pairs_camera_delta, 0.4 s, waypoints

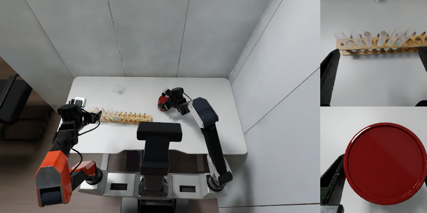R 22 -33 1149, -56 -13 82, 71 -60 38, 77. L -350 23 884, 7 -39 92, 100 9 -3, 94. Camera 1041, 2 -51 -86

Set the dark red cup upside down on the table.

R: position x=-2 y=+5 z=+9 rotation rx=+0.1 ry=-0.2 rz=-0.1 grip=-13 | L: position x=+0 y=+0 z=+0 grip=+1
